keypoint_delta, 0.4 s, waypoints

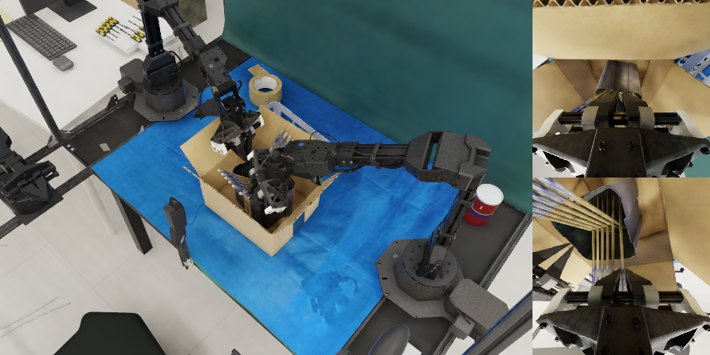R -34 913 655, -43 89 13, 30 27 -91, 4. L -57 931 793, 21 94 -25, 65 5 75, 0. Camera 1074, 0 79 61, 100 0 0

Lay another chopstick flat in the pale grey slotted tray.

R495487497501500495498498503 L501504500496502504496502504
